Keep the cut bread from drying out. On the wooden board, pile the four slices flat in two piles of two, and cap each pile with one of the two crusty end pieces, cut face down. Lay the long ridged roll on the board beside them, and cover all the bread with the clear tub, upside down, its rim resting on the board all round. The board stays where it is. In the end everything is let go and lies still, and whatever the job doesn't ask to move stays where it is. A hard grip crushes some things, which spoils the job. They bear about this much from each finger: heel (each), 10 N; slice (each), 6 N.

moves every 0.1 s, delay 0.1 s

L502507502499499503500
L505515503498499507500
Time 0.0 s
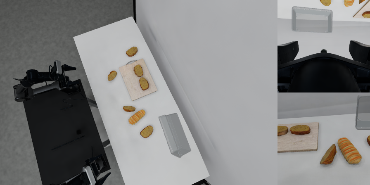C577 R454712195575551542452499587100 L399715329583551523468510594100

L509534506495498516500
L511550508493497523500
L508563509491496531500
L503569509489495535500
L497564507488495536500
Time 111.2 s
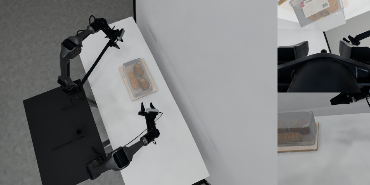C577 R514746287484538591405469497060 L464746404546587485538496592060

hold
hold
hold
hold
hold
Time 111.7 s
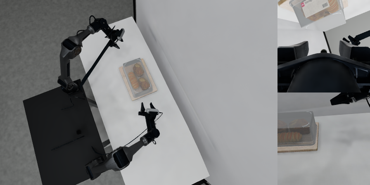C577 R514746287484538591405469497060 L464746404546587485538496592060

done
